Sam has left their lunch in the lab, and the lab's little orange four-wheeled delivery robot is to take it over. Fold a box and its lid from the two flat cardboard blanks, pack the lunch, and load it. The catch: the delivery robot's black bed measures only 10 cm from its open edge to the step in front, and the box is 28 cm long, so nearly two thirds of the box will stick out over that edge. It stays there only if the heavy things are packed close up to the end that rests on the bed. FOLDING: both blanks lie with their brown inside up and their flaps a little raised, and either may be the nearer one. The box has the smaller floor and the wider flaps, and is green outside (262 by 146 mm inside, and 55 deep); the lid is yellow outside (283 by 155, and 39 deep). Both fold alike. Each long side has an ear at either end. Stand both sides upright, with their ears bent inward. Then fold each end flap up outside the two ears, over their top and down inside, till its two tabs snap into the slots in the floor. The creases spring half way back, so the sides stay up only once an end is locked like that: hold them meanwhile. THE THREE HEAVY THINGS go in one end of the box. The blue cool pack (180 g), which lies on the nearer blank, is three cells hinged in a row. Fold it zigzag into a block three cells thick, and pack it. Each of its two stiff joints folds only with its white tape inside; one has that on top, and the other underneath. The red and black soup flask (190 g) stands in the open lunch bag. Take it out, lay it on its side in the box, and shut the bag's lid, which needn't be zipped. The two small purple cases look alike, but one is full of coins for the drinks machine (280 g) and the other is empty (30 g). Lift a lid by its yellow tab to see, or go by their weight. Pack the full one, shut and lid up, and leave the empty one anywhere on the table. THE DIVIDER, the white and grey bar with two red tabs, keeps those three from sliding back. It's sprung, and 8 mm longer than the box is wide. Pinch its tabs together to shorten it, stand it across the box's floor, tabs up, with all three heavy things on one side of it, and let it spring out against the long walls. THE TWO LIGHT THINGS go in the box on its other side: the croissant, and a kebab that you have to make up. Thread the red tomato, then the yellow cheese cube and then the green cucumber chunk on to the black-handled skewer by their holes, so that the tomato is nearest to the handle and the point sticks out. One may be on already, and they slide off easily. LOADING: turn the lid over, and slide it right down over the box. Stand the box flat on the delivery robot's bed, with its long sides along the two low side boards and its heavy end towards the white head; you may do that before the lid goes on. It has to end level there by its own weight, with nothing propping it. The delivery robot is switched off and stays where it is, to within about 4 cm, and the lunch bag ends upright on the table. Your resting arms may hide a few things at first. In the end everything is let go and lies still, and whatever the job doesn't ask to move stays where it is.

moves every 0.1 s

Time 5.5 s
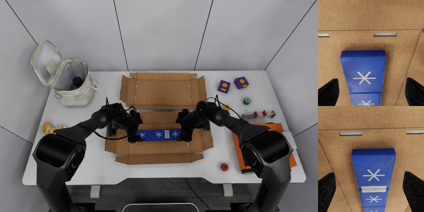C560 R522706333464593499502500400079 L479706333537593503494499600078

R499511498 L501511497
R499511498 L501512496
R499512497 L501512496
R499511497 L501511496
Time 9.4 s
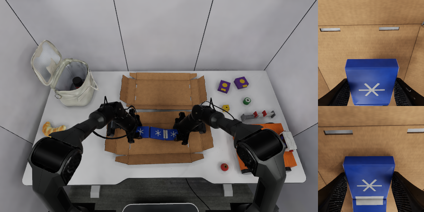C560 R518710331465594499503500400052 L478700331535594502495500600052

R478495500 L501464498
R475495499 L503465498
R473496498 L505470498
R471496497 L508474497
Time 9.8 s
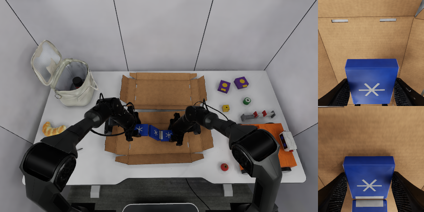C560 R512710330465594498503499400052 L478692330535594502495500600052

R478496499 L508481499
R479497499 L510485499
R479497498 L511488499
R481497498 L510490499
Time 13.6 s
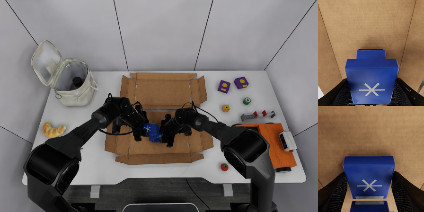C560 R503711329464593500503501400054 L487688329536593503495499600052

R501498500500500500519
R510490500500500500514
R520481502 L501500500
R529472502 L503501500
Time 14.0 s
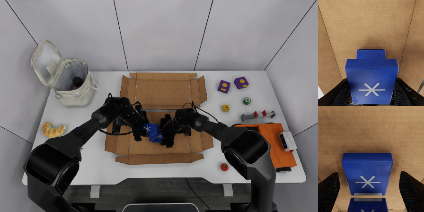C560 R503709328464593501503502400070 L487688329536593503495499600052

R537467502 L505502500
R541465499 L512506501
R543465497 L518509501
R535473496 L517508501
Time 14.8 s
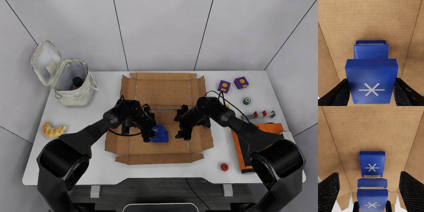C560 R519691330462593501502501400070 L495694329536593502496499600052

R519490496 L512517501
R513494498 L510516501
R512494499 L508514501
R512494499 L507511501
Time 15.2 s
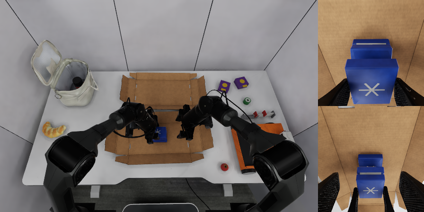C560 R520690329463593500502501400070 L498699330535594502496499600052

R512495499 L507509501
R511495499 L506507501
R511494499 L505506500
R511494499 L505506500
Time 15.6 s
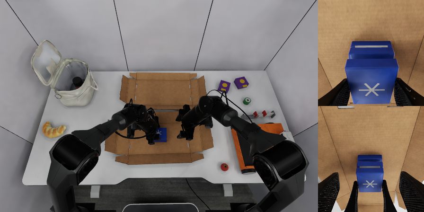C560 R520690329463593500502500400070 L498702330534594502496499600052

R511495499 L505507500
R511494499 L505506500
R511494499 L505504499
R511494499 L504502499
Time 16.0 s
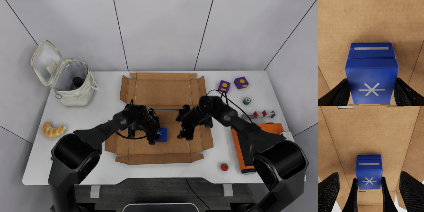C560 R520690329463593500502500400070 L499703330535594502496499600052

R512495499 L504502499
R511495499 L504502499
R510496499 L504502499
R508497499 L504502499
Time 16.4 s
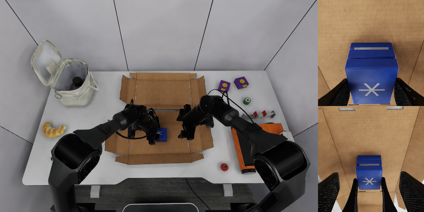C560 R521689329463593500502501400070 L499703330535594502496499600052

R508497499 L504502499
R508497499 L504502499
R507497499 L503502499
R507497499 L502502498
R506497499 L501502498
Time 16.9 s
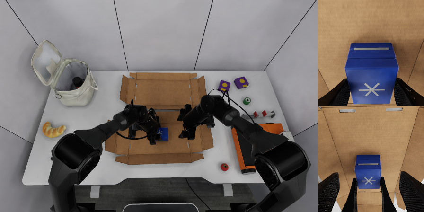C560 R522689329464593500502500400070 L500703330536593503495499600052

R505498499 L500501498
R505498500 L500501498
R504498500 L500502498
R505498500 L500502498
R504498500 L500501498
R504498500 L500501498
R504498500 L500502498
R504498500 L500502498
R504498500 L500501498
R503498500 L500501498
R502499500 L500502498
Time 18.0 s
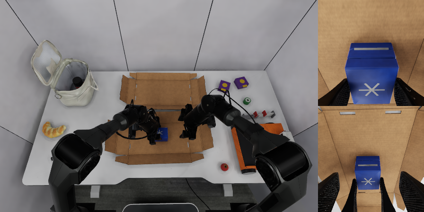C560 R523689329464593499502500400070 L500703330536593503495499600052

L500502498
L500501498
L500501498
R499500497506489497460 L500501498500500499519
R498501494512478494460 L500500498500500499519
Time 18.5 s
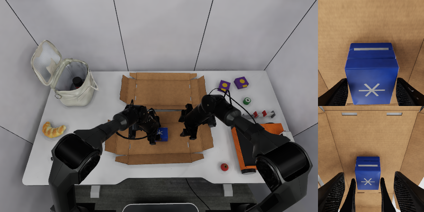C560 R523688329465594500508503400047 L500704330536593503495498600063

R497502491516470491470 L497490498500500500513
R495503489517466490489 L494479497
R495504490517466490500 L484470491500505502500
R495504491517465490500 L475464486501510503500
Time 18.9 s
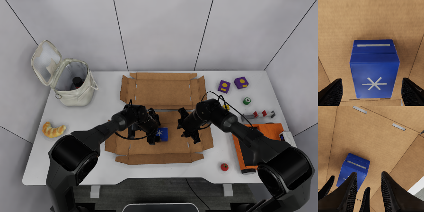C560 R523688325474596505544516412027 L499700329536593503497498600070

R495504491517465490500 L461472473503521507500
R495503492516464489500 L450485462504530511500
R494503492516464489500 L444493454505536512500
R494503492516464489500 L442496453505538512500
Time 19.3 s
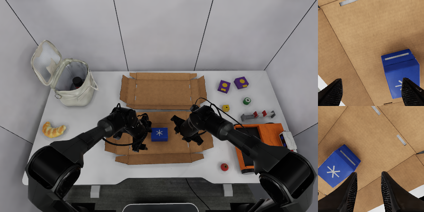C560 R522689322482598512577522439027 L486695318528596498527495596070

R494503492515464490500 L442495453504538511500
R494502492515463490500 L443495454503538511500
R494502492514463489500 L443495454503538510500
R493502492514463489500 L442496453502538509500
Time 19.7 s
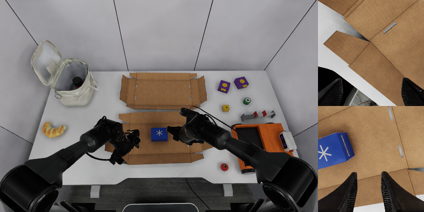C560 R521689319487597520596517478027 L469695303516598492564495576070

R493502492514463488500 L442496453502537508500
R492502492513463488500 L443497453502537508500
R492502491513462488500 L443497454502535507500
R492502491512462488500 L443497454503534507500
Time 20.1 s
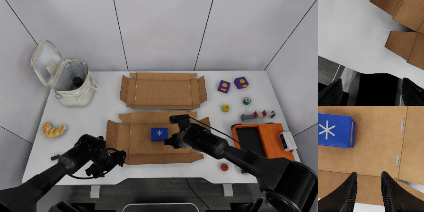C560 R521689317491596527599505514027 L455694289507599491587498550070

R492502490512463488500 L443497454508532506500
R491502490512463488500 L444498454512530505500
R491503490512463488500 L460499468509519503500
R491503490512463488500 L477499483504510503500
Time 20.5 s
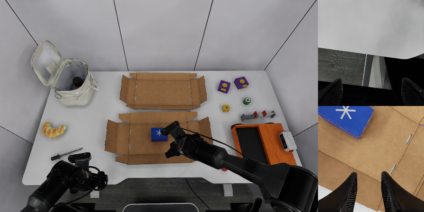C560 R519690313492593536582486556027 L439693275503600502598497518070

R490503489511463488500 L490498494501503502500
R490503488511463488500 L494498497
R490504487511464489500 L494499497
R490504486511464489500 L494499496
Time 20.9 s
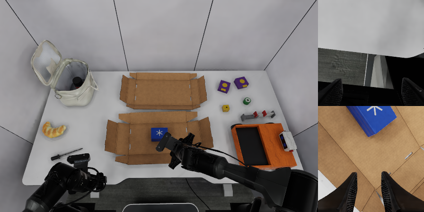C560 R518690310490590542556470578027 L438693275502600502599497517070

R489505485510465489500 L494499496
R488506485510465489500 L494499496
R487508482509467490500 L494499496
R487510480509468490500 L495499496
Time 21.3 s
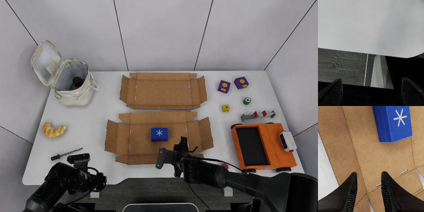C560 R516692306486587548515454588027 L438693275502600502599497517070

R483520469506477494500 L495499496
R480529460503484497500 L495499496
R484525468501492500500 L494499496
R491517481499497500500 L494499496
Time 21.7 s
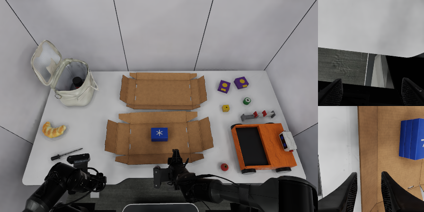C560 R511698296481585550497449586027 L438693275502600502599498517070

R496509492 L495499497
R498507494 L496499498
R498507495 L496499498
R498506495 L496499498
R498506495 L496499498
R498506495 L496499498
R498506495 L496499498
R498506495 L497499498
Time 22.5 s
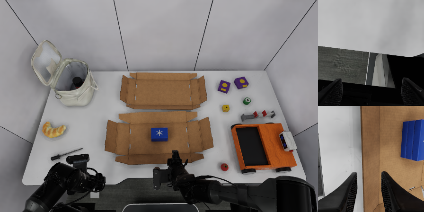C560 R511698296481585550497449586027 L437693274501600501599499517070

R498506495 L498500499
R498506495
R498506495
R498506495
R499505496
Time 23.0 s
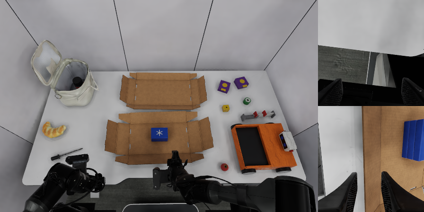C560 R511699296481585549497449586027 L437693274501600501599499517070

R499504497
R500503498
R500502499
hold
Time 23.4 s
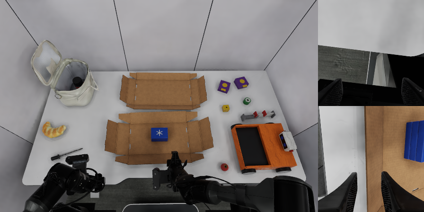C560 R510699295481585549497450587027 L436693274501600501599499517070

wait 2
R499509503
R497515507
R497514507
R498513509
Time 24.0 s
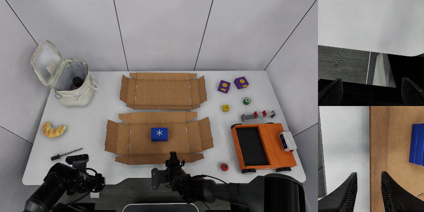C560 R509704296481586548496451587027 L436693274501600501599499517070

R498512510
R498511510
R499507508
R498505507
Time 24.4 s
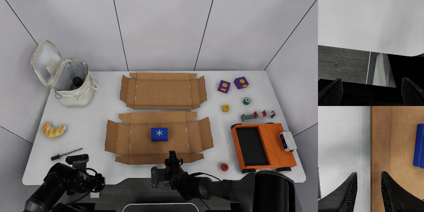C560 R509707298481586548496451587027 L436693274501600501599499517070

R498505507
R498506507
R497506508
R497506508
